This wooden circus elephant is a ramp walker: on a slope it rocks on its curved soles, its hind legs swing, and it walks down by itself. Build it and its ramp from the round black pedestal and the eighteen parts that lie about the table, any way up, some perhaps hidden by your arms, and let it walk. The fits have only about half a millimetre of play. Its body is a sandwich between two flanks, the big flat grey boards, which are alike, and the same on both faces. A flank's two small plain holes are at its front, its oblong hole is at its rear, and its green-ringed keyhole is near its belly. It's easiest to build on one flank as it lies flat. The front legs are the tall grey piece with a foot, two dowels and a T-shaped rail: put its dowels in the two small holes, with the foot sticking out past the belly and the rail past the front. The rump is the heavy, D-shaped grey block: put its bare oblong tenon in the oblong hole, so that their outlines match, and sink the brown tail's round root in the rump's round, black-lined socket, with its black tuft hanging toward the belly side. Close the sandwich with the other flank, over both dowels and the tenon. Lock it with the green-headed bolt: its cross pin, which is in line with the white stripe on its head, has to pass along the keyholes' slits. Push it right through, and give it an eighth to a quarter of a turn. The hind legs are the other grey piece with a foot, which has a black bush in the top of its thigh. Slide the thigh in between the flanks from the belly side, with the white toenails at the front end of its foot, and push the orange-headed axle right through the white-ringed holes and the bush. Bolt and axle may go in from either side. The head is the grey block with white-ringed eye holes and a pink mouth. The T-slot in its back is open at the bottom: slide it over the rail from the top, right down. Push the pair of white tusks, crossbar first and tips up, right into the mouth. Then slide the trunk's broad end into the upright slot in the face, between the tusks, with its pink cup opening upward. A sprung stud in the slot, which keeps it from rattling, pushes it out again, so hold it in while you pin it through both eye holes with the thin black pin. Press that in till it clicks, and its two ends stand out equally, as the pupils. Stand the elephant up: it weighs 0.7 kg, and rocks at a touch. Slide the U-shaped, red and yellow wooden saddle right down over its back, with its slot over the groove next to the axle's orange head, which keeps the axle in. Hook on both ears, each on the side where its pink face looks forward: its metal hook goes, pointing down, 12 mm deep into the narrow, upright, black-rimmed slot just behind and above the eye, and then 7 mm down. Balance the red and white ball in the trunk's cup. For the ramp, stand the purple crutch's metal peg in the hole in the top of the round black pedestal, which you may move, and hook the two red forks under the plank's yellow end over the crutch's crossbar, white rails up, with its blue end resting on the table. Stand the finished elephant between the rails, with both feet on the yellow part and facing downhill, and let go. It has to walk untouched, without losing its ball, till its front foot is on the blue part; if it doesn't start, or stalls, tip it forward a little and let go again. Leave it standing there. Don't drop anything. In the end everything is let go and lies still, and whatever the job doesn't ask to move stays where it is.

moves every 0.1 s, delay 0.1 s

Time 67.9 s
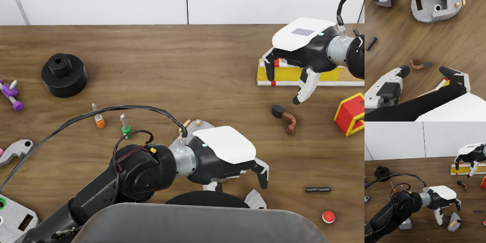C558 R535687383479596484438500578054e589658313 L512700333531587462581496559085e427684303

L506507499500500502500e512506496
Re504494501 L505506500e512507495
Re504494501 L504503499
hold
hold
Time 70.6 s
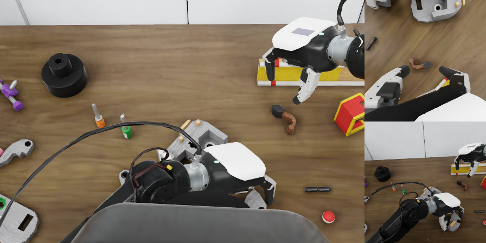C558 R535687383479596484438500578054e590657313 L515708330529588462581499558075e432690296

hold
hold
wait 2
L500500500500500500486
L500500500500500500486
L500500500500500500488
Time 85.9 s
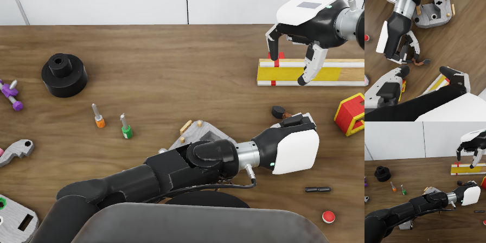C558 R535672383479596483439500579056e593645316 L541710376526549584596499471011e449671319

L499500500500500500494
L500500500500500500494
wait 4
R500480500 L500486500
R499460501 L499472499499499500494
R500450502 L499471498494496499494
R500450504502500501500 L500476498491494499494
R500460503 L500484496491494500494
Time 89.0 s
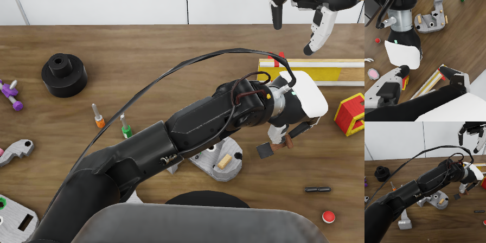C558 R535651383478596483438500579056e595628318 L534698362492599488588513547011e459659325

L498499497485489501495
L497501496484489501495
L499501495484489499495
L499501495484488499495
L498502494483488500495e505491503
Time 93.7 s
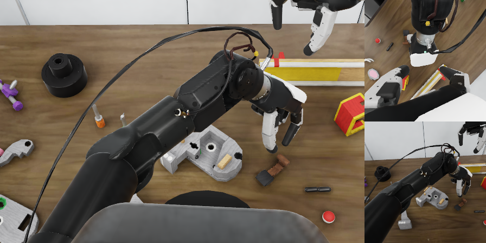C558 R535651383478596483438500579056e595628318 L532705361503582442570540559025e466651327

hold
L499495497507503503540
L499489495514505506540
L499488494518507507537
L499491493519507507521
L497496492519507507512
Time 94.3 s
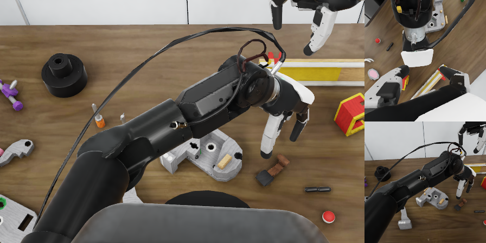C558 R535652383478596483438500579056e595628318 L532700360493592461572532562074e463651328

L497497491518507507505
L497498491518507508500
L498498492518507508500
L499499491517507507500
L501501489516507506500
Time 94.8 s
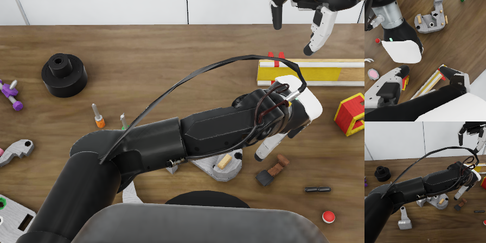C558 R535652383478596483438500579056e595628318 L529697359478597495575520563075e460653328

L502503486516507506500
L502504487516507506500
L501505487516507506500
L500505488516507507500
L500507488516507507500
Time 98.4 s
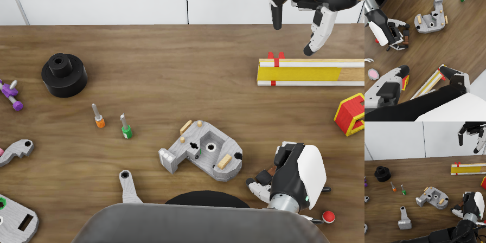C558 R535651383478596483438500579057e595628318 L528712352462571560585501553070e461688298

L499500500
hold
hold
L500501500500500500491
L500501500500500500491
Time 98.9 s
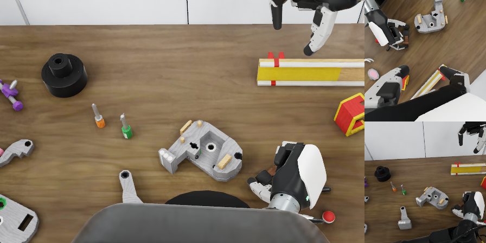C558 R535651383478596483438500579057e595628318 L528712352462571559585501553063e461688298

hold
hold
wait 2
L500500500500500500486
L500500500500500500486
L500500500500500500491
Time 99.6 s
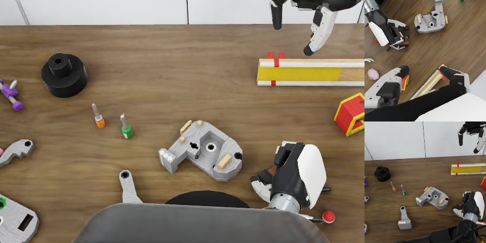C558 R535651383478596483438500579057e595628318 L528712352461571559585501553058e461688298

L500500500500500500491
L500500500500500500491
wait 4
L500486500
L500473500499500499490
L498473500495499492490
L496480501492498486490
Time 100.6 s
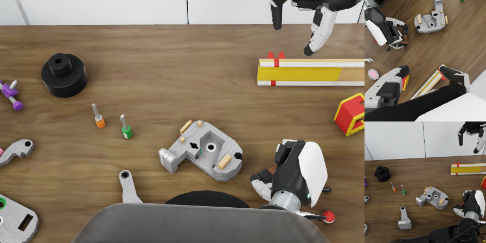C558 R535651383478596483438500579057e595628318 L528706351464575556585501553058e461687299

L490489502489496485490
L488494503488495485490
L489494503488495485490
L490494502489495485490
L490494502489495484490
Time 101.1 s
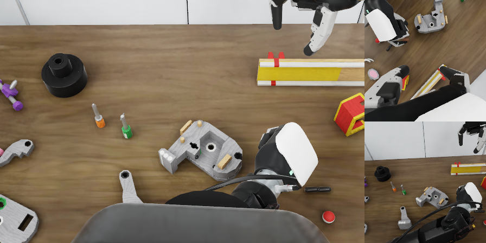C558 R535651383478596483438500579057e595628318 L525704351481591536581494558058e456688299

L490494502488495484490
L488494503488495484490
L489494503489495485490
L488495503489495485490
L489495502489495485490e486502498
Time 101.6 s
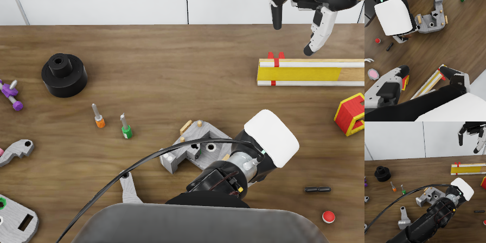C558 R535651383478596483438500579057e595628318 L522703350501599516576489564058e452690298

L488495503489494485490e485502498
L488495504489494485490
L488495504489495485490
L488496504489495485490
L488496504488494485490
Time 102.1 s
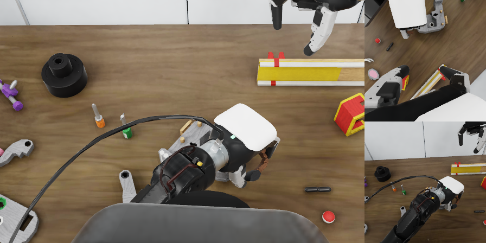C558 R535651383478596483438500579057e595628318 L519701349525597495569486571058e447691296

L488496503488494486490
L487497503488494486490
L488497503488494485490
L487498504488494486490
L487499504488494486490
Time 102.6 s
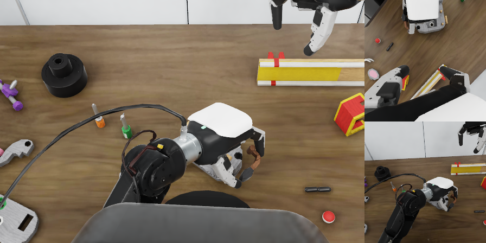C558 R535651383478596483438500579057e595628318 L515699348550583475561486578058e444694292

L489503504490495489490
L491507503492496491490e491503493
L493508502494497493490e491503494
L493509502497498497490
L496508501
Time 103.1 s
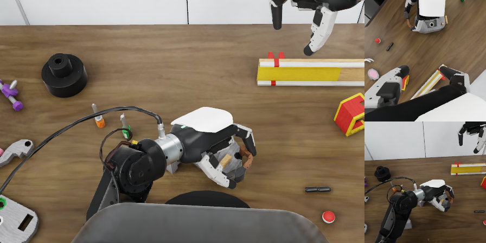C558 R535651383478596483438500579057e595628318 L512700349562571468556489582058e442695289

L498504501
hold
hold
hold
L498501501501498499490
L498503502501497499490
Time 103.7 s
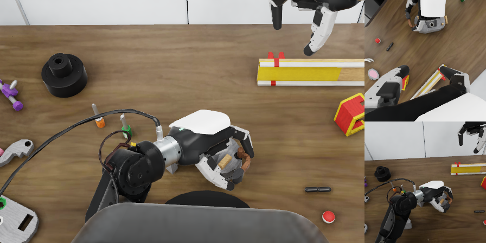C558 R535651383478596483438500579057e595628318 L512702349563570468554489583058e441695288

L498503501
L499501501
hold
hold
hold
hold
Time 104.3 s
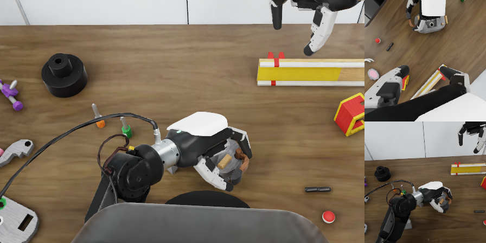C558 R535651383478596483438500579057e595628318 L511703349564570469553489584058e441696287

hold
hold
L500502501
L501504500
L500506500
L500507499
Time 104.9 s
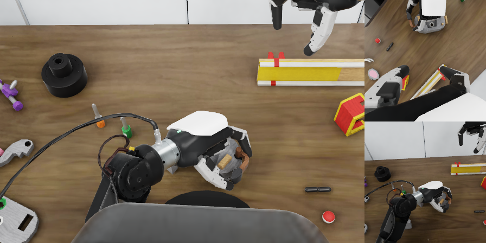C558 R535651383478596483438500579057e595628318 L511703350565570470553487584058e441696287

L500505499
L500503499
hold
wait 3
L500504499501501500490
L500507500501501499490
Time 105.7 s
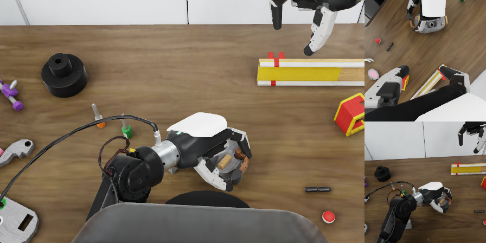C558 R535651383478596483438500579057e595628318 L511704350565570470553487584058e441696286

L499509499501500498490
L499509499
L499504499
L500502499
hold
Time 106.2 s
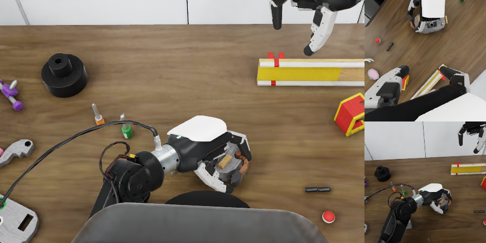C558 R535651383478596483438500579057e595628318 L511707350565570472553485584057e441697285

hold
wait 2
L500500499499500499514
L500500499499500499511
L500500500500500500505
hold
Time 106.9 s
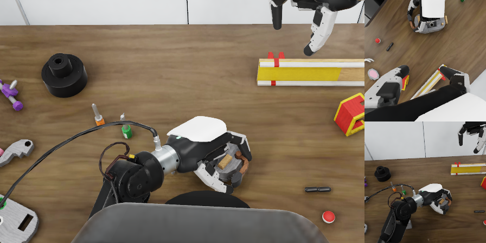C558 R535651383478596483438500579057e595628318 L511707350566569471552485584058e441697285

hold
hold
L501500502500500500512
L501499504500500500512
L492490507500500500507
L482480510
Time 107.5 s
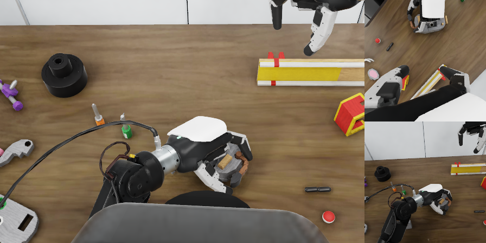C558 R535651383478596483438500579057e595628318 L511707350566569470553486584063e441697285

L484483510
L490490509
L497497504
hold
hold
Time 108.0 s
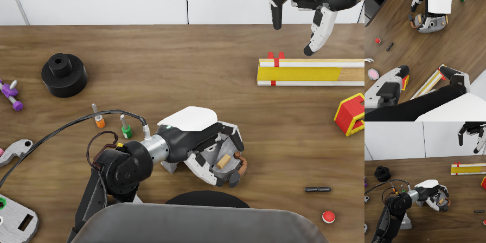C558 R535651383478596483438500579057e595629318 L507703352566569471553485584063e438695288

R494512493498500504460 L488495504
R488524486497500508460 L477491507
R485535481495501509464 L468488511
R492527486495501506485 L478491508
R491526486495500506500 L479490507
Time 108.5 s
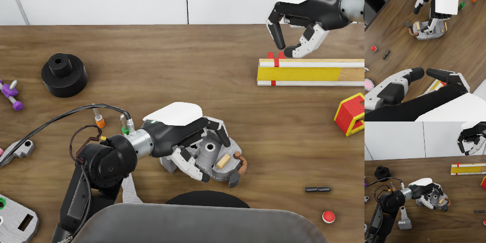C558 R531659379470593480440498580002e596635316 L500700354566569470552486584063e433694290

R487526485496500508500 L476489507
R483532481495500510500 L469487510e472488509
R489525485496500506500 L477491509e477490507
R489526485495501506500 L477493509
R486527485496501508500 L476491508
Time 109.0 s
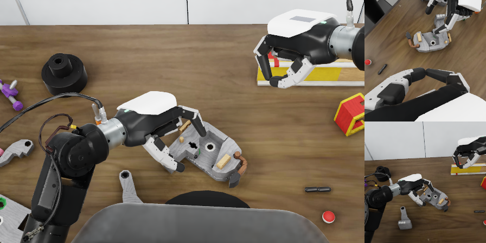C558 R525671373459588476441495580000e597647312 L489696357566569470553486584063e423690293

R484533481495501510500 L470488510
R490526485495500507500 L478491508
R490526485495500507500 L478492507e478487506
R487527485496501508500 L476490507e474484506
R484533480495501509500 L468489510
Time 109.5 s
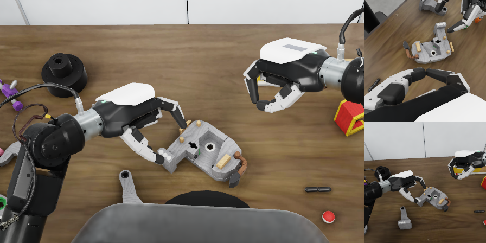C558 R520681368449581473443491582000e596657307 L480692360566568469553486584063e417686295

R488525484495500506500 L477492509
R489524485496499506500 L480492508500500501500
R489523487497500507500 L480491506
R489524487496500507500 L478491507
R492523488496501505500 L480492508e481485503
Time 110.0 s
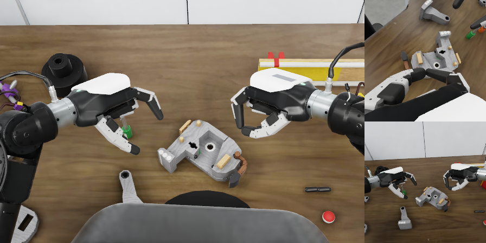C558 R513693361439572468444489582000e594668301 L468688364566569469553487584063e408680297

R494517491497501504500 L485493506e483486503
R496511494 L490497504
R497510496 L496498502
R498509497
R498510497 L501498500
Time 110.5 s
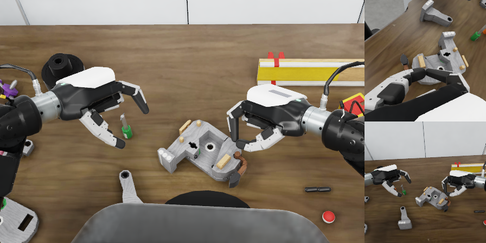C558 R511698359436569467445488583000e592673298 L464687365565569469553487584063e404677298

R498511497499500501500e495510494 L501498500
R498510497e495510494 L501498500
R498510497 Le494495500
R499508498499500501500 Le494495500
R499505499
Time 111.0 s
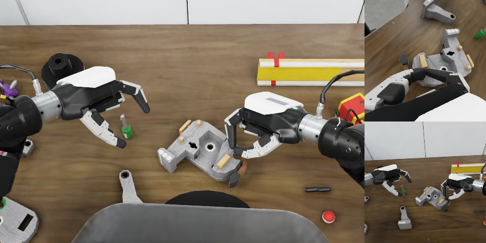C558 R510702358435568466445489583000e590675297 L464686365565569469553487584063e403676298

R500502499
hold
hold
R499504499
R499507500
R499509500
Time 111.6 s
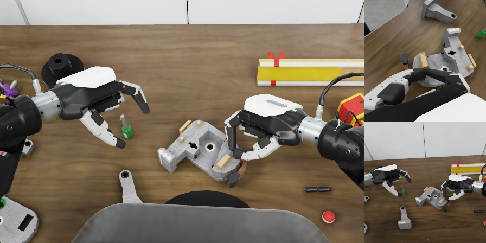C558 R510704357435568466445489583000e590676297 L464687365565569469553487584063e402676298

R500507500
R500507500
R499508500
R499508499
R499507498
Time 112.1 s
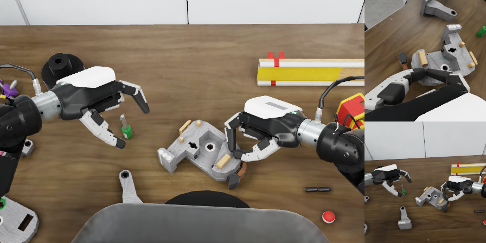C558 R510705358434568467445488583000e589677296 L464686365565569469553487584064e402676298

R500506498
R501506498
R501506498
R500506498
R500506498
R500505498
R500505498
R500504498
R501504498
R500504498
R500504498
R501504499
R501504499
R500504498
R500504498
R501504499
R500491498
R500479498
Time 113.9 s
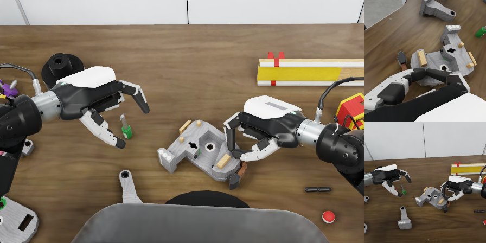C558 R509706358434567467446487583000e589677296 L464686365565569469553487584064e402676298

R500480498
R500484502502499502500
R499488504502499502500
R499490503
R499489503
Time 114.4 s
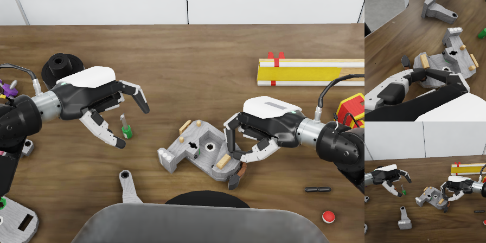C558 R509704357435568465445490583000e590676296 L464686365565569469553487584064e402676298

R499489503
R500492503
R500495502
R500497501
hold
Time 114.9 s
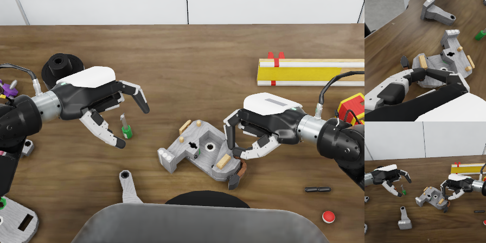C558 R509702358435568466445489583000e590676297 L464686365565569469553487584064e402675297

hold
hold
L488504493502498506532
L476508485504497512532
L472509484504496513518
L470510482504496514505
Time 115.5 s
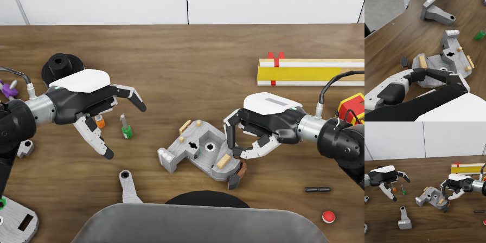C558 R509702358435568466445489583000e590676297 L458688362558577475552488585093e397675293

L469511480505496515500
L473510481504496513500
L472510481503496513500
L469510480504496514500
L472509482503496513500
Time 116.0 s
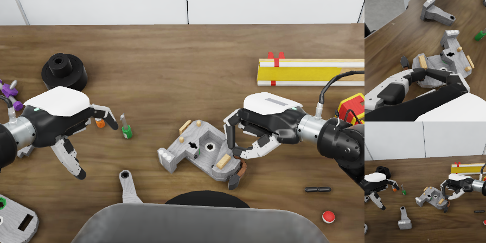C558 R509702357435568466445489583000e590676297 L445692355541590486549492587093e389673283

L471510481503496513500
L469510480504496515500
L472510481503496513500
L472510480503496513500
L470510480504496514500
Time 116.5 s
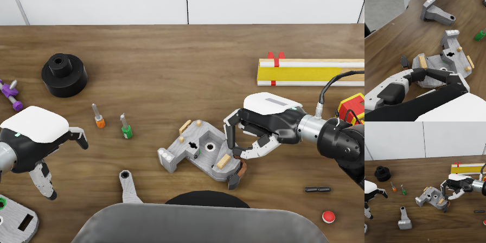C558 R509702357435568466445489583000e590676297 L433695348523597494545496589093e382671273

L473509481504496512500
L473509480504496512500
L470510479504495514500
L473509481503496512500e500503472
L474510481503496512500e503505471
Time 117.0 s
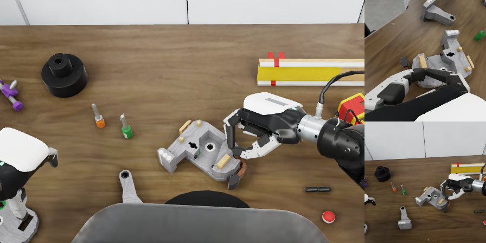C558 R509702357435568466445489583000e590676297 L417699340499600504538497592094e379669259

L474509482503496512500
L478510481502497511500
L486507486501498507500
L489509490501499505500
L489509493501499505500e507507486
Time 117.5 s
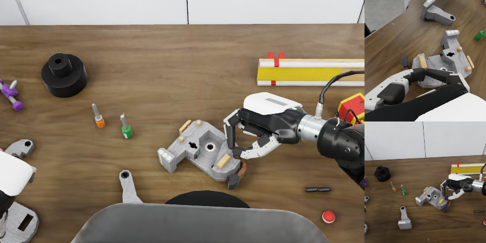C558 R509702357435568466445489583000e590676297 L408702335484598509534497594094e379670249

L490511493500499504500e507508487
L491510494500499503500
L491508495500499503500
L492507495
L493507496500499503500
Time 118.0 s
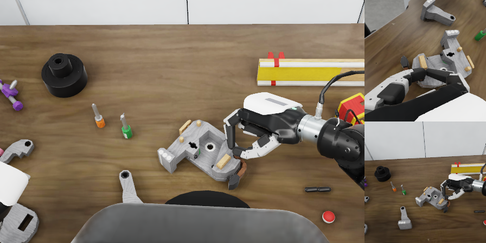C558 R509702357435568466445489583000e590676297 L405705333479597510534497594094e380671245

L493507496501499503500
L495506496
L497505496
L497503498
L498502499
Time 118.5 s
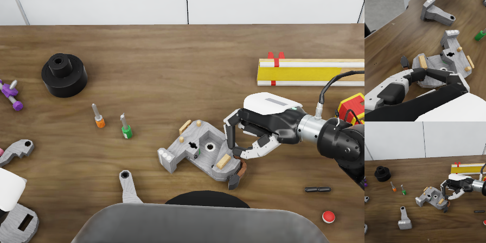C558 R509702357435568466445489583000e590676297 L403707332477597511533497594094e381672243

L498502499
L499502499
L499502499
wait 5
L498505500
L497508501500499501500
